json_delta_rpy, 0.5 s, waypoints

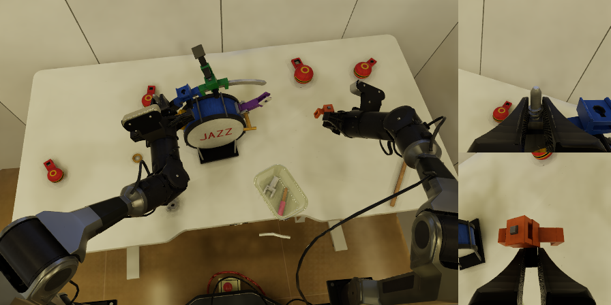R 399 -294 142, 52 34 -78, -10 -89 -45, 13. L 436 115 227, 98 12 -16, 16 -95 28, 14. Camera -7 -15 868, 43 -3 -90, -7 -100 -1

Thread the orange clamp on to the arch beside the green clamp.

{"right": {"position": {"x": 39.9, "y": 57.4, "z": 14.1}, "rotation": {"roll": 13.8, "pitch": -5.3, "yaw": 5.7}, "grip": 0.00}, "left": {"grip": 0.00}}
